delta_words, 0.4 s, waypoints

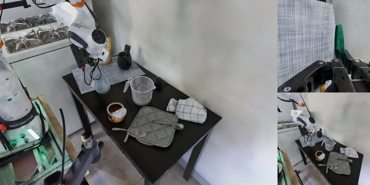R -333 567 956, -43 70 57, -36 -71 61, 5. Camera 691, 0 66 75, 100 1 0

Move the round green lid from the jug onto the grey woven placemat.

R left 13 down 40 away 19 tipaway 7 ccw 4 tipleft 1 close 5
